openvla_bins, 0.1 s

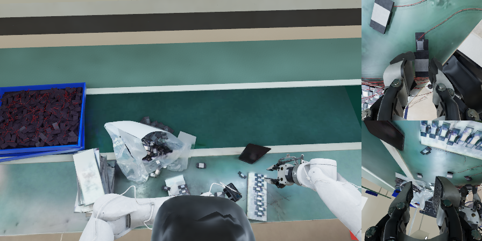R 352 215 1134, -43 16 89, -10 97 -22, 31. L 143 375 1153, 20 33 92, 57 72 -39, 19. Camera 1224, 1 -48 -88

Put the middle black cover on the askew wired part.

128 128 128 128 128 128 68 131 127 129 128 128 128 0
